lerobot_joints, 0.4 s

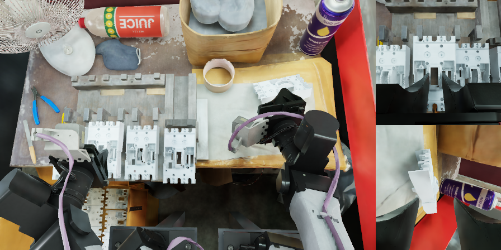R joints -11 73 23 15 -22 -98, 349 -175 95, 82 23 -53, 54 2 84, 56. L joints 48 48 36 -35 39 32, 217 244 152, 83 -2 -56, -1 -100 2, 20. Camera 144 8 706, 23 7 -97, 1 -100 -7
{"right_j1.pos": -11.2, "right_j2.pos": 72.6, "right_j3.pos": 23.1, "right_j4.pos": 14.7, "right_j5.pos": -22.4, "right_j6.pos": -97.7, "right_grip.pos": 65, "left_j1.pos": 48.2, "left_j2.pos": 47.6, "left_j3.pos": 36.1, "left_j4.pos": -34.9, "left_j5.pos": 39.4, "left_j6.pos": 31.9, "left_grip.pos": 23}

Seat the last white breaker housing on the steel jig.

{"right_j1.pos": -10.9, "right_j2.pos": 73.8, "right_j3.pos": 21.9, "right_j4.pos": 14.9, "right_j5.pos": -23.4, "right_j6.pos": -97.6, "right_grip.pos": 64, "left_j1.pos": 48.8, "left_j2.pos": 48.2, "left_j3.pos": 35.5, "left_j4.pos": -34.0, "left_j5.pos": 39.0, "left_j6.pos": 32.0, "left_grip.pos": 0}
